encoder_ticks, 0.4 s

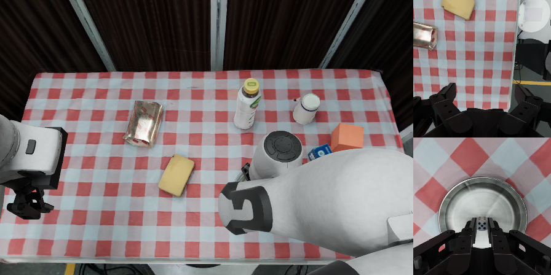R joints 15 11 -5 -158 3 168 7, 381 -190 31, 0 -1 -100, -70 -71 1, 16. L joints 0 -42 0 -155 0 112 44, 323 248 312, -1 0 -100, -100 -1 1, 85. Camera 172 -54 886, 39 1 -92, 0 -100 -1
2217,2172,1993,256,2081,3962,2128,16,2045,1575,2047,290,2050,3327,2550,85

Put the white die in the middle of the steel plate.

2213,2173,1995,255,2082,3965,2128,6,2045,1575,2047,290,2050,3327,2550,85
